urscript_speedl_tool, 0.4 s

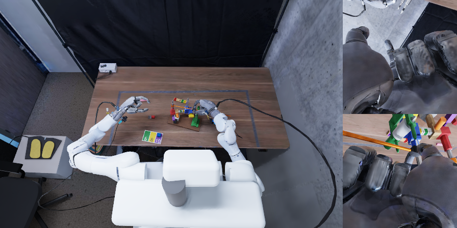R 122 1114 643, -52 85 13, -26 -1 -97, 11, tips -47 -155 235, -45 -173 236, -25 -147 137, -3 -149 133, 15 -155 126. L -166 1000 605, 96 22 -17, 20 -13 97, 35, tips -73 144 228, -73 188 228, -35 153 129, -16 156 127, 5 164 120. Camera 1321, -2 88 48, 100 2 0

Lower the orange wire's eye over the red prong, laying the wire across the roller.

speedl(in_tool([0.011, 0.001, 0.019, 0.00, 0.00, 0.00]), a=5) # right
rq_move(255) # right
set_thumb([0.000, 0.000, 0.000]) # right
set_index([0.000, 0.000, 0.000]) # right
set_middle([0.000, 0.000, 0.000]) # right
set_ring([0.000, 0.000, 0.000]) # right
set_little([0.000, 0.000, 0.000]) # right
speedl(in_tool([0.000, 0.000, 0.000, 0.00, 0.00, 0.00]), a=5) # left
rq_move(154) # left
set_thumb([0.000, 0.000, 0.000]) # left
set_index([0.000, 0.000, 0.000]) # left
set_middle([0.000, 0.000, 0.000]) # left
set_ring([0.000, 0.000, 0.000]) # left
set_little([0.000, 0.000, 0.000]) # left
